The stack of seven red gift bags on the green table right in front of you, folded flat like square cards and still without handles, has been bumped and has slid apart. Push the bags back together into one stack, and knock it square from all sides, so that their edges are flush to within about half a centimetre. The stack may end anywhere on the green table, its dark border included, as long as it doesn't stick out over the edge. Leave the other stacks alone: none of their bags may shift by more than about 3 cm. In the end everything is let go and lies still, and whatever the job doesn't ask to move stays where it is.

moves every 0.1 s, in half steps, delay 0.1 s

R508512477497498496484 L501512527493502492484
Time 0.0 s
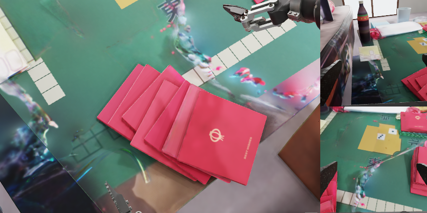C569 R531693370443561554567497574101e662650306 L465682287452525584586494551100e538634147

R517522455494494490484 L500526555484502486484
R521526441493492488488e523448531 L499516572484502486488
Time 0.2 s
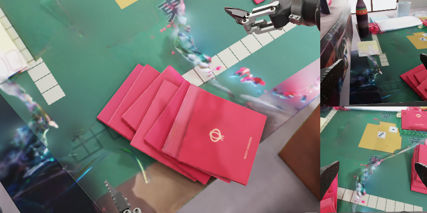C569 R532694367444563553566497575092e663648307 L466686290454532583586493551092e537638148

R518526442492494489500e523440544 L500514575485502484500e442588539
R517530440493492488500 L500514575485502484500e436592547
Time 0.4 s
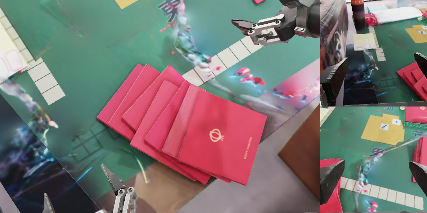C569 R534697362445567550565496576085e665644309 L465689297456540580585491551085e534646152

R517530441492492489500 L503514574486504487500
R517530444492492489500e508462530 L502516572487502485500
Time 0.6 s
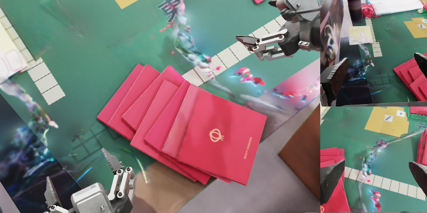C569 R536700356447570547563496578085e667639312 L465692303460548578585489551085e528655157

R519532445491492487500e505460542 L500522571485500484500e446590587
R516530448493492488500 L499522568484500486500e371570567
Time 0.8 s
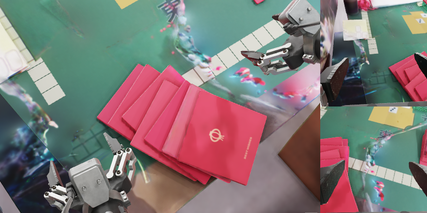C569 R538703351449574544561495579085e667636314 L466695310463555574585487552085e523664165

R513530449492492489500 L501526569482502487500
R516532448492492489500e497484525 L501530569481502489500
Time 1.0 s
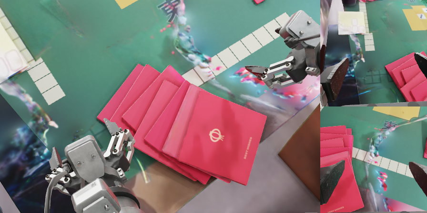C569 R540706346451577540558495581085e667634317 L466698316466562570583484554085e509671172

R516530452492494489500e494482532 L500528562482502491500e321508593
R513532453492494489500 L500530562481502489500e363504608
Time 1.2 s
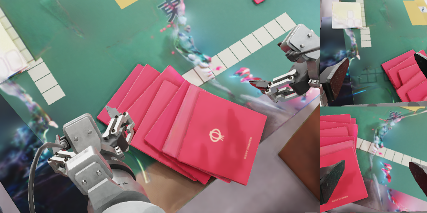C569 R542709341453580537556495582085e667633318 L466702322470569566582483555085e489673180

R511536452492492489500 L497536563479498488500
R512532459494494490500e490502517 L495530557482496491500
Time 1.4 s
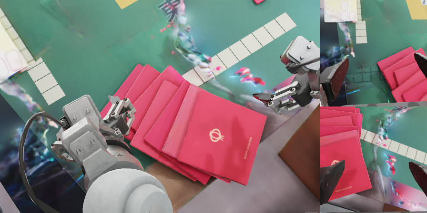C569 R544712336455583533554496584085e666633320 L466706328473575560581483557085e477674190

R513536464493494488500e486502524 L500534555481496489500e445502607
R514542460491492487500 L500542557477494487500e451498614
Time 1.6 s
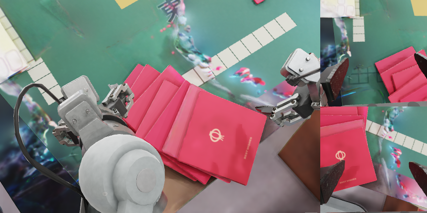C569 R545715332458586530552496585085e666634321 L467710333476581554579484559085e472675201

R510536469494494490500 L494532550482494491500
R510540469492494489500 L498536547481492489500
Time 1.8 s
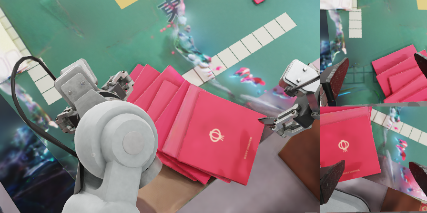C569 R546719328461588526550496587085e664635322 L467714339479585547577485562085e468675212

R511546468491492487500e479518521 L500550547476490484500e485494601
R507536475494494490500e478506534 L498538541483492490500e471482581
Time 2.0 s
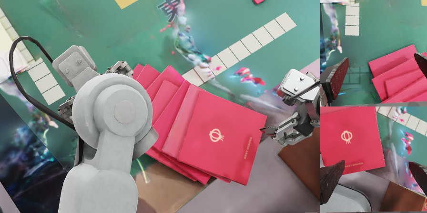C569 R548723324464590522547497588085e663637322 L468718343482590540574485565085e467676220

R507538481494494489500 L492540536480490491500
R509550476491492487500 L503554537474488485500
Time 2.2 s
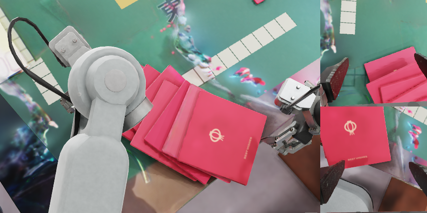C569 R548726322467592520545497589085e661639325 L467722347485593534571487569085e466674229

R505538485494494490500e480514519 L501538531483490490500e485478570
R505538489493494488500e473514529 L496542522482488491500e476468566
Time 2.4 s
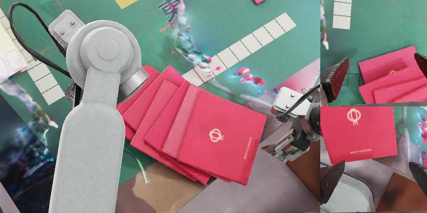C569 R549731319470594516543499590085e659641326 L469727351489596526568489572085e466673238

R502542490493492488500 L495550520476488489500
R501534494495496491500 L500540518482490491500
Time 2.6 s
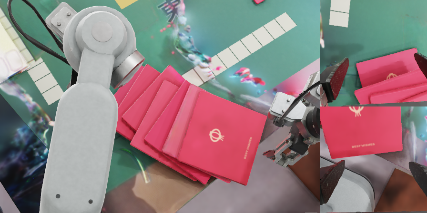C569 R550734318474596512540499591085e657642328 L469732352492598519565491576085e464671244

R503528495495496491500e471500539 L498534510484490492500e488472549
R500528496494494490500e464496547 L502534505483490490500e480466548
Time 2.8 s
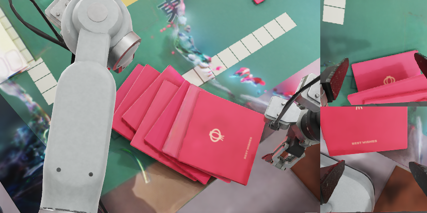C569 R550737317477597509539500592085e654644331 L469736354495599512562493578085e465669250

R502526505495494491500 L494528508486492493500
R502522505497496492500 L497526505487492494500
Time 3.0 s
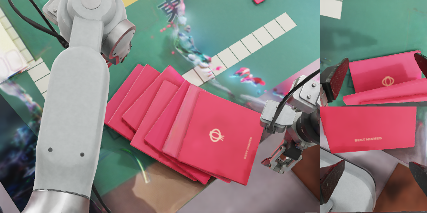C569 R550740316480598507537501593085e650644335 L469739355498600507559496581085e463666254

R500512500 L499516502493496497500e483474523
R499510502499498497500 L499512502493496497500e474468523
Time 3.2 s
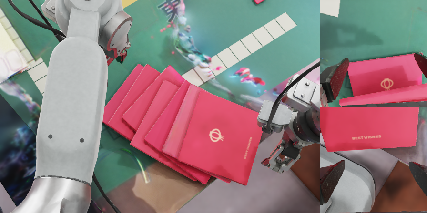C569 R550741317482598505536501593085e649644337 L470742355501600503557497582085e463664258

R500512500496496494500e477492529 L489512499490494498500
R500512500496496494500e470490537 L495516497489494495500
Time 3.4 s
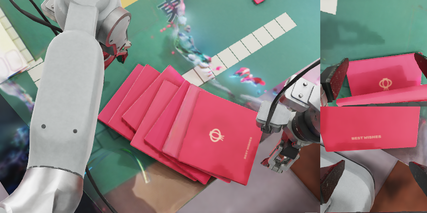C569 R551742316484599504536502593085e647643339 L470743355502600500556499583085e461661260

R497510507498496495500 L501516498490494493500e491472529
R501512503496496494500 L500514500490492493500e487466532
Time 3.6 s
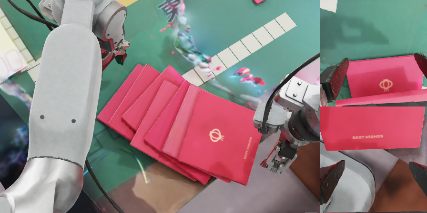C569 R550743316485599503534503594085e644643343 L471744355505600497554500584085e461660263

R499510502 L488510501492494498500
R499506502 L493508501
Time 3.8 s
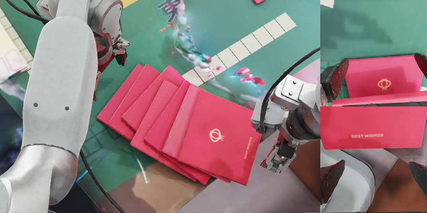C569 R550744317487599501533503594085e643642344 L470746355507600494552502585085e460657265

Re489494515 Le495490506
Re490494513 Le494492504
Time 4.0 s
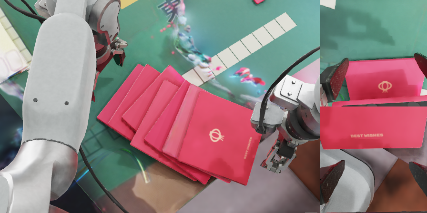C569 R550744317487599501533503594085e642642345 L470746355508599493551502586085e460656266

L494498499
L495500497
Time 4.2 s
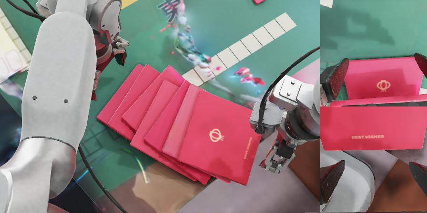C569 R550744317487599501533503594085e641642346 L471746355508599493551502586085e460655267

L496500498
hold
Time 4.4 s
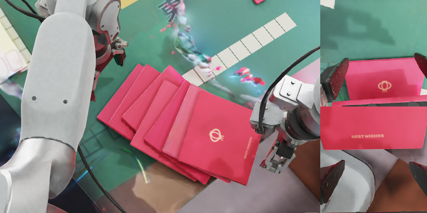C569 R550745316487599501533503594085e641642346 L470746355507599493551503586085e460655267

hold
hold
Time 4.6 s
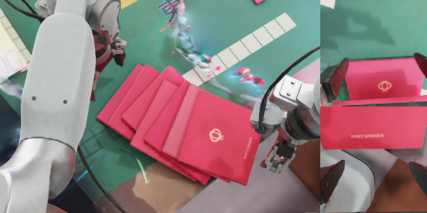C569 R550745317488599501533503594085e641641346 L470746355507599493551503586085e460655267

hold
R497506501 L502506501
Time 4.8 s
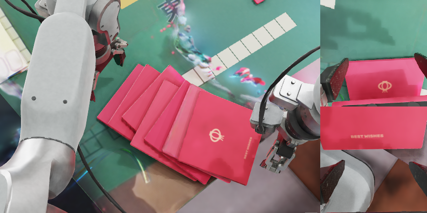C569 R550745317488599501533503594085e641641346 L470746355507599493551503586085e460655267

R495510502 L504512500
R494512504e480494519 L504514500
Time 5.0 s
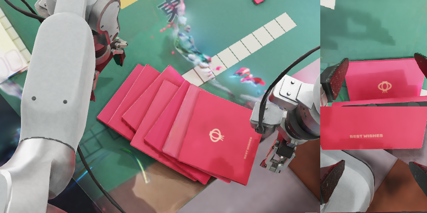C569 R550745317488599501533503594085e641641346 L470747355507599493551502586085e460655267

R494512504e475490526 L509516500e485476513
R496512505 L509516500e482470516
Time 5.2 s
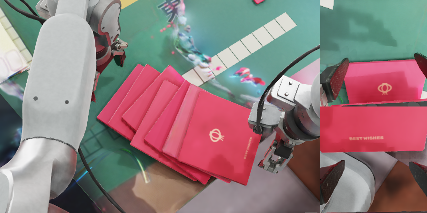C569 R550747317487599501533503594085e639641348 L471748355508599493551502586085e460655267

R495510502 L493514497
R494512499 L495516497
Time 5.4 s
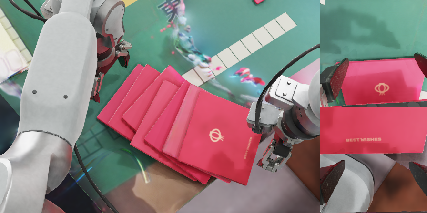C569 R549748318488599501533503594085e638641349 L472749355508599493551502586085e458652268

R495512502e474490523 L498516499e492482512
R496512500e471486528 L503514499e491478514
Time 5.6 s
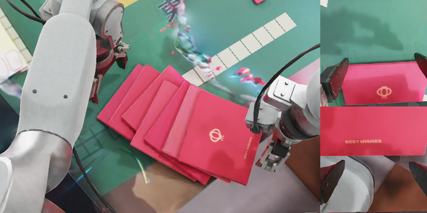C569 R549749318487599501533503594085e637640350 L472751355508599493551502586085e458651269

R498510504 L492512498
R499512497 L494516499
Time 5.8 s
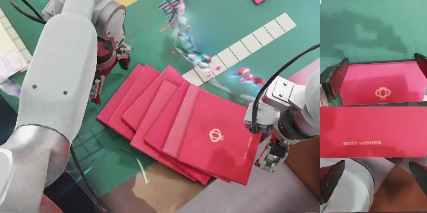C569 R549750318487599501533503594085e634639352 L472752355508599493551502586085e457650270

R499512497 L498516499
R497512496e476492518 L503516499e499490511
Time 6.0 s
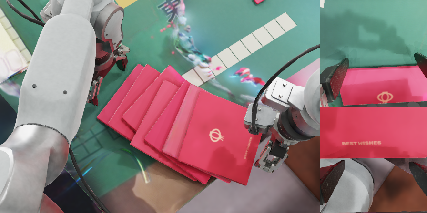C569 R549751318488599501533503594085e633639353 L471753355507599493551502586085e457649270

R499514497e473490520 L504516497e499488511
R500500500 L500500500
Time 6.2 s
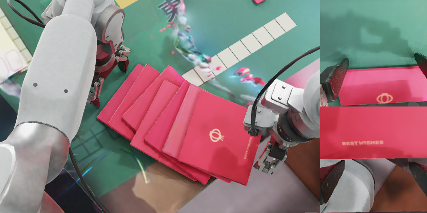C569 R549752318487599501534503594085e632639354 L471754355508599493551502586085e457649271

R500500500 L500500500
hold
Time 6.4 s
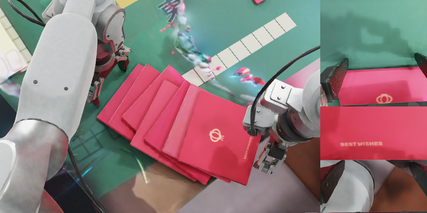C569 R549753318488599501533503594085e631638355 L471754356507599493551502586085e457648272

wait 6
R495496496 L503498499
R493494492499502502500 L503496499
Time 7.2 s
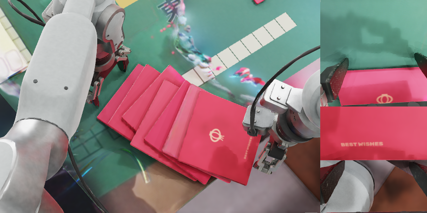C569 R548753318488599501533503594085e630638355 L471754356507599493551503586085e457648272

R472494494499510502500 L507496494500498500500
R457496497500516500500e456518513 L511498492
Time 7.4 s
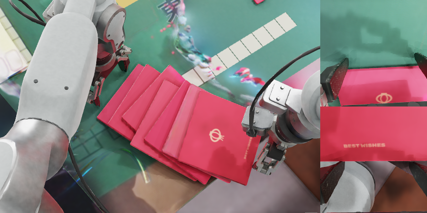C569 R547752317487599501535503594085e629639356 L472754355507599493551503586085e456648271

R443498504500518500500e445522514 L513500491500496500500
R443500513502520501500 L513500491
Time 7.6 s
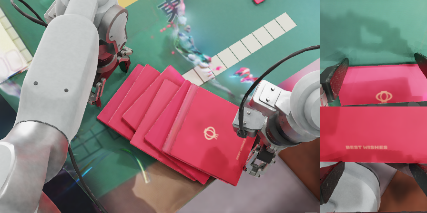C569 R542752316488599501541504591085e625641356 L472754355507600493550503587085e456648271

R441500517502518501500 L511500492
R441500517502514501500 L509500495501498498500
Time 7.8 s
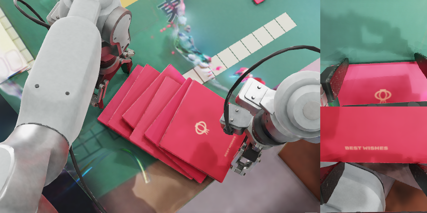C569 R537752317488599502547504588085e620644357 L473754354507600493549503587085e456648270

R457480517502510501500 L506500496
R475460515 L505500498
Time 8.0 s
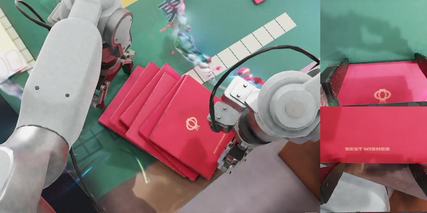C569 R532752318488599503551504586085e616646357 L474754354507600493549503587085e456649270

R482452514 L504500500
R485458508e494476517
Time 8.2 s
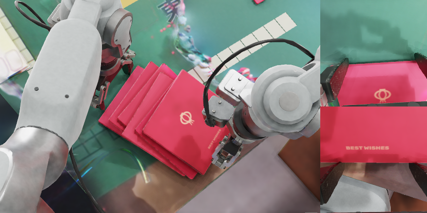C569 R530748319489599503552503585085e615645358 L474754353507600493549503587085e455649269

R487466509e492476516
R489474508
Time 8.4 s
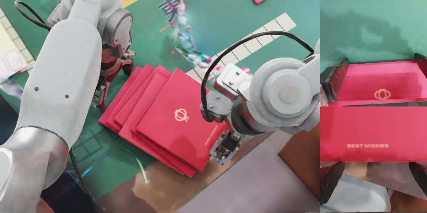C569 R528744320488599503552504585085e614643359 L474754353507600493549503587085e455649269

R499482502
R508486497
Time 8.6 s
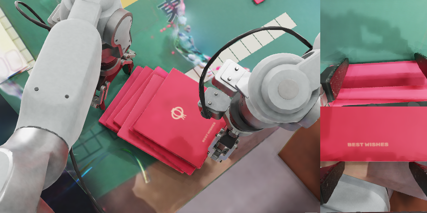C569 R528742320488599503552503585085e614642360 L474754353507599493548502587085e456649269

R511488494
R512490493
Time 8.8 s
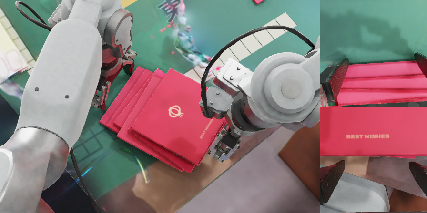C569 R528741320488599504552503585085e614642360 L474754353508599493549502587085e456649269

R513490491e503484508
R512492493e500484509
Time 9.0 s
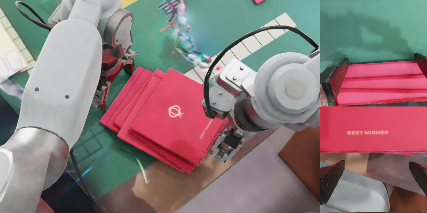C569 R529740319488599504552503585085e615641360 L474754353508599493549502587085e456649269

R505494498
hold
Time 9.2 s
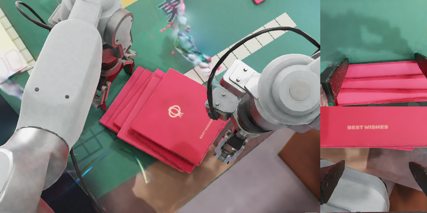C569 R530740319488599504552503585085e615639361 L474754353508599493549502587085e456649269

hold
hold
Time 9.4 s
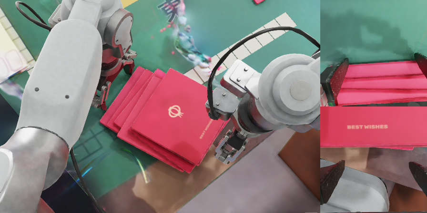C569 R530740319488599504552503585085e615639361 L474754353508599493548502587085e456649269

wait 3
R495528496498500499500
R489554490497500496500
R486566496497500492500 L498498499501500503500
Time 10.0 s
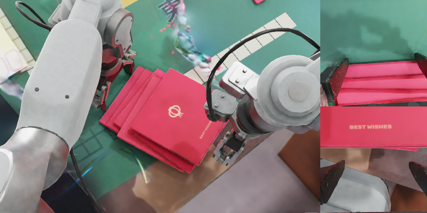C569 R530742318488599502552504585085e613641361 L474754353508599493548502587085e456649269

R482560500497500492500
R468536516 L499500497501500503500
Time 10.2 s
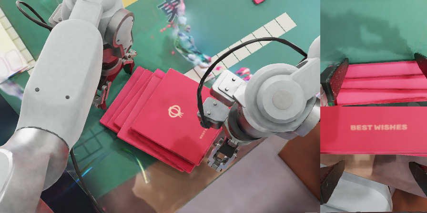C569 R528748317490600501552504586085e610644360 L474754354507600494548502588085e455649269

R457516526499500497500 L497502496502500505500
R443504537499500497500
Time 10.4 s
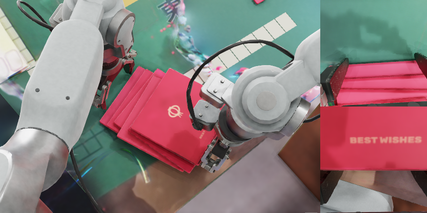C569 R525751318492600500551504586085e606645360 L474754354506600494548502588085e455649269

R445500538
R460500528 L499500502503500504500
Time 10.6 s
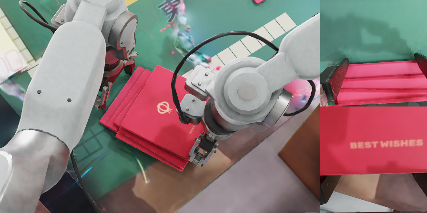C569 R519752321493600499551504586085e602646360 L474754353505600494548502587085e455649269

R470502521e468484511
R472502518e465482512 Le495492502
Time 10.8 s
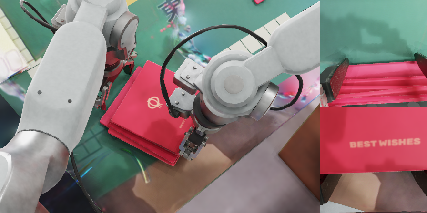C569 R516752323493600499552504586085e598645361 L474754353504600495548502587085e455649268

R472500522 L500500500501500503500e495490502
R481500517
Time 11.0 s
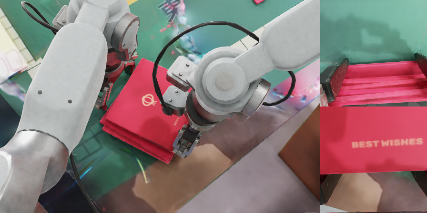C569 R513751324493600499552504586085e595644362 L474754353504600495548502588085e455648269

R484502515 L502500501
R482500516e476482509
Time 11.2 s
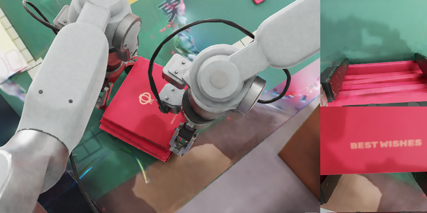C569 R512752325494600499551504586085e594643362 L474754353503600495549502587085e454648269

R479498517e473478511 L505500498501500503500
R483498518 L505500498
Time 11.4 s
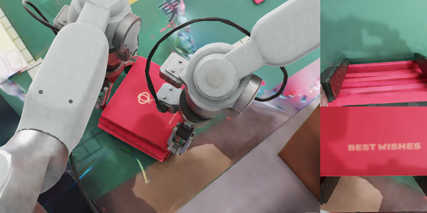C569 R511752325494600498551505586085e592642363 L474754354503600496548502588085e454648269

R485498517507502508500 L512500497497500492500
R483496518512502517500 L516500494492500485500
